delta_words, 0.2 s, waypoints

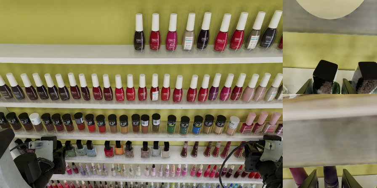R 382 575 409, 1 20 98, 100 2 -2, 28. L -308 592 412, 1 30 95, 100 -1 -1, 33. Camera 503, -1 63 78, 100 1 0

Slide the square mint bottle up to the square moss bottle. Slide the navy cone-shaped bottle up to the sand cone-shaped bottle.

R right 2 up 4 away 6 tipaway 0 close 6 L left 1 up 7 away 9 tipaway 1 close 6
